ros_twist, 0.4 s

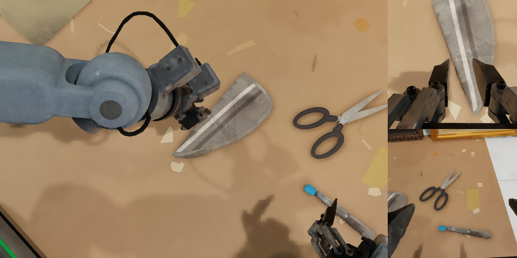R 427 -312 240, 78 26 -57, 29 -96 -3, 101. L 419 -2 93, 45 -12 -89, -26 -97 0, 26. Camera 194 -197 960, 20 20 -96, 70 -71 0

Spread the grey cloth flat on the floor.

right_twist: {linear: {x: 0.000, y: 0.000, z: 0.000}, angular: {x: 0.00, y: 0.00, z: 0.00}}
right_gripper: {position: 0.101}
left_twist: {linear: {x: 0.003, y: -0.088, z: -0.056}, angular: {x: 0.05, y: 0.18, z: -0.05}}
left_gripper: {position: 0.024}
